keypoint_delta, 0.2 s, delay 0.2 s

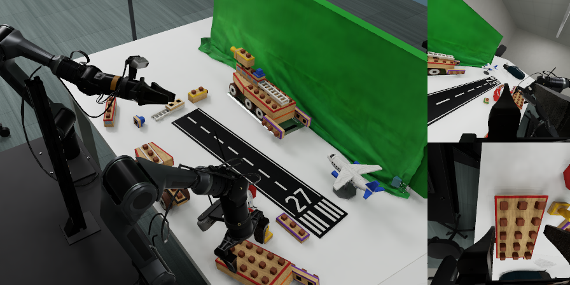R 77 930 634, 20 97 -15, 65 -2 76, 99. L -122 716 966, 96 7 -27, -20 -49 -85, 52. Camera 994, 0 67 74, 100 0 0

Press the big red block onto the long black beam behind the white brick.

R502504500492499495500501500 L500500500499497496501502504
